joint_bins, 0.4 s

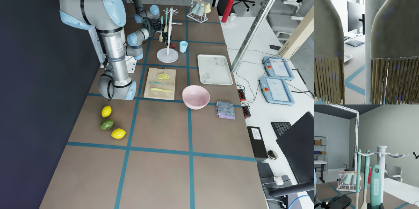R joints 6 -57 99 -6 56 5, 342 81 331, 61 79 -7, 79 -61 1, 14. L joints -22 -107 -112 20 -278 160, 409 141 132, 47 -81 -36, -87 -50 0, 20. Camera 405 -1138 1005, -4 57 -82, 100 8 1

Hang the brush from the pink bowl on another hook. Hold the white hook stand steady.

133 133 131 118 132 132 1 128 128 128 128 128 128 0
